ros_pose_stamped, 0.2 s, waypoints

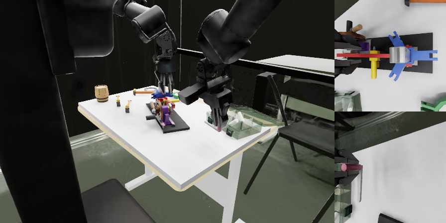R 270 -310 83, 22 -6 -97, 19 98 -1, 14. L 279 -19 124, -10 -23 -97, 93 -38 -1, 21. Camera -279 -695 402, 59 71 -40, 77 -64 0
right_pose: {position: {x: 0.2704, y: -0.3103, z: 0.0829}, orientation: {x: 0.092, y: 0.989, z: -0.017, w: 0.115}}
right_gripper: {position: 0.0141}
left_pose: {position: {x: 0.2786, y: -0.0192, z: 0.1236}, orientation: {x: 0.823, y: 0.553, z: -0.108, w: 0.069}}
left_gripper: {position: 0.0208}

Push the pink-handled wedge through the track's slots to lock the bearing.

right_pose: {position: {x: 0.2805, y: -0.2903, z: 0.0943}, orientation: {x: 0.009, y: 0.994, z: -0.011, w: 0.108}}
right_gripper: {position: 0.0000}
left_pose: {position: {x: 0.2786, y: -0.0190, z: 0.1234}, orientation: {x: 0.823, y: 0.553, z: -0.108, w: 0.069}}
left_gripper: {position: 0.0216}
